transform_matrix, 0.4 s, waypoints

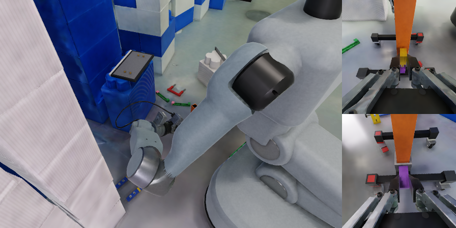R 295 -116 84, 10 69 -71, 99 -14 0, 18. L 316 37 122, -12 -86 -50, -99 14 0, 12. Camera -143 566 1000, 50 -44 -75, -66 -75 0
right matrix: 0.100 0.990 0.095 0.295 0.706 -0.138 0.695 -0.116 0.701 -0.002 -0.713 0.084; gripper: 0.018
left matrix: -0.067 -0.990 -0.122 0.316 -0.497 0.139 -0.857 0.037 0.865 0.003 -0.501 0.122; gripper: 0.012

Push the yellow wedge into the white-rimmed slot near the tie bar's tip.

right matrix: 0.099 0.990 0.096 0.295 0.707 -0.138 0.694 -0.116 0.701 -0.001 -0.713 0.084; gripper: 0.000
left matrix: -0.067 -0.990 -0.125 0.316 -0.499 0.142 -0.855 0.037 0.864 0.006 -0.503 0.114; gripper: 0.000
